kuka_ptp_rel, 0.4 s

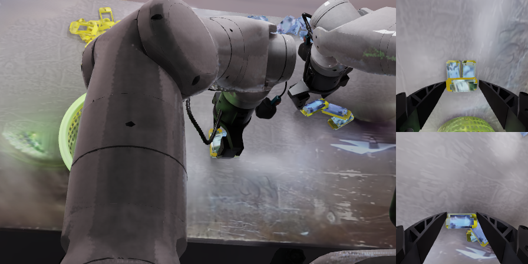R joints -10 -80 -54 -39 124 51 -3, 533 -209 23, 7 -15 -99, 39 -91 16, 60. L joints 6 -93 45 -55 -60 42 -42, 433 16 26, -6 8 -99, -100 -3 6, 76. Camera -4 197 853, 48 -14 -87, -6 -99 13

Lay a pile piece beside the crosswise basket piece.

R: PTP_REL {A1 4.99, A2 2.33, A3 0.67, A4 -7.54, A5 3.10, A6 0.69, A7 -4.60}
R: GRIP(42.3)
L: PTP_REL {A1 -4.30, A2 2.78, A3 -1.34, A4 -6.07, A5 -1.36, A6 2.59, A7 0.77}
L: GRIP(75.9)
